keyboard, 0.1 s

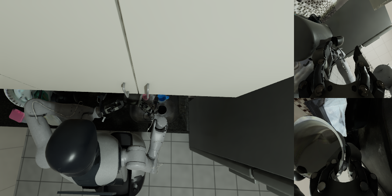R -68 1137 228, -69 5 72, -13 97 -18, 6. L -178 989 173, 94 -22 28, -2 -81 -59, 46. Camera 1424, 0 98 22, 100 0 0

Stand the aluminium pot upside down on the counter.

R> a1 r1 j1 x6 L> d6 f1 l1 x1
